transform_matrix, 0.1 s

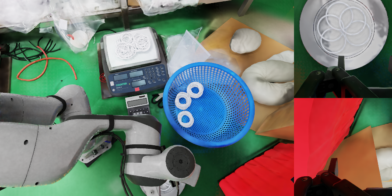R 348 -361 399, 48 -2 -88, -1 100 -3, 89. L 120 -38 190, 0 0 -100, 43 90 0, 67. Camera 55 3 963, 26 27 -93, 71 -71 0
right matrix: -0.879 -0.011 0.476 0.348 -0.024 0.999 -0.021 -0.361 -0.476 -0.030 -0.879 0.399; gripper: 0.089
left matrix: -0.902 0.431 -0.004 0.120 0.431 0.902 0.000 -0.038 0.003 -0.002 -1.000 0.190; gripper: 0.067

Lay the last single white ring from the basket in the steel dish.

left matrix: -0.904 0.427 -0.003 0.122 0.427 0.904 0.000 -0.037 0.003 -0.002 -1.000 0.189; gripper: 0.068
